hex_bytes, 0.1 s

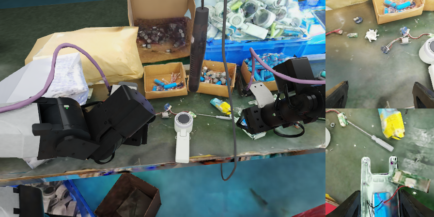R 219 490 374, -33 84 44, 91 16 39, 42. L -103 411 328, 8 65 76, 99 5 -14, 69. Camera 569, -3 75 66, 100 4 0

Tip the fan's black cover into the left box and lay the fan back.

8497EF85B8207ED7B3FFF7E385181B80C8447E34EB
